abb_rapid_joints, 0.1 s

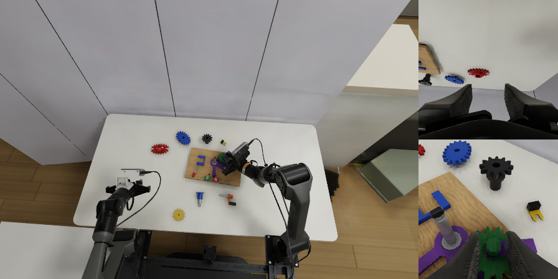R joints 23 119 -42 -29 -47 7, 390 -73 69, 63 62 -47, 70 -71 0, 24. L joints 7 43 -23 -6 35 6, 212 307 173, 64 -1 -77, -3 100 -4, 45. Camera -95 6 1091, 49 0 -87, 3 -100 1
T_ROB_R: MoveAbsJ [23.4,118.5,-41.6,-29.4,-46.5,6.7], vmax, fine, tool0;
T_ROB_R: g_MoveTo 23.7;
T_ROB_L: MoveAbsJ [7.0,42.5,-22.7,-6.4,35.1,6.4], vmax, fine, tool0;
T_ROB_L: g_MoveTo 45.1;

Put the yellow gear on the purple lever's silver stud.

T_ROB_R: MoveAbsJ [23.7,111.2,-36.9,-30.3,-40.8,11.2], vmax, fine, tool0;
T_ROB_R: g_MoveTo 28.2;
T_ROB_L: MoveAbsJ [-2.1,44.1,-20.2,-3.5,38.2,-4.4], vmax, fine, tool0;
T_ROB_L: g_MoveTo 77.1;
